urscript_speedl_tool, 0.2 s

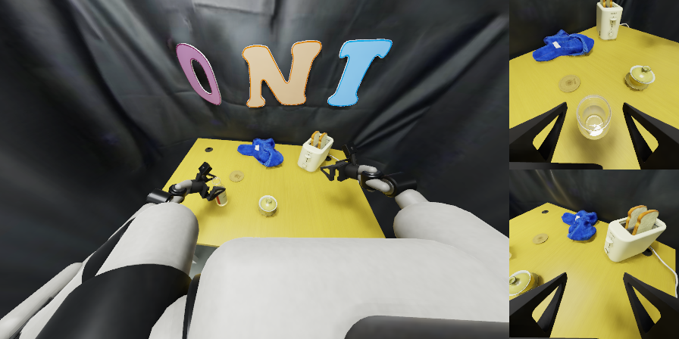R 345 451 462, -36 50 79, 91 0 41, 89. L -168 525 420, 69 50 53, 60 1 -80, 89. Base. Camera 681, 0 72 70, 100 0 0

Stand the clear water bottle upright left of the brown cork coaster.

speedl(in_tool([0.000, 0.000, 0.000, 0.00, 0.00, 0.00]), a=5) # right
rq_move(2) # right
speedl(in_tool([0.005, -0.004, 0.006, 0.01, 0.01, 0.01]), a=5) # left
rq_move(2) # left
set_base([0.000, 0.000, 0.00])
